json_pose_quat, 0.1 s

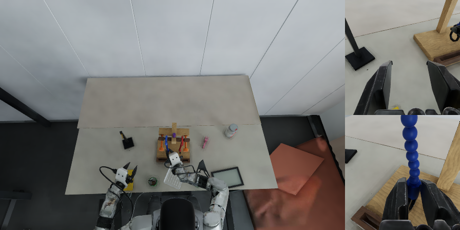R 351 47 81, 84 46 -27, 48 -88 0, 13. L 255 226 132, 87 -34 -35, -37 -93 1, 37. Camera 78 22 1104, 44 1 -90, 3 -100 1
{"right": {"position": [0.351, 0.047, 0.081], "rotation": [0.149, -0.774, -0.197, -0.583], "gripper": 0.013}, "left": {"position": [0.255, 0.226, 0.132], "rotation": [0.109, 0.807, -0.150, 0.560], "gripper": 0.037}}

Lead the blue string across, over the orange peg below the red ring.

{"right": {"position": [0.317, 0.034, 0.095], "rotation": [0.155, -0.774, -0.204, -0.579], "gripper": 0.002}, "left": {"rotation": [0.109, 0.808, -0.150, 0.560], "gripper": 0.038}}
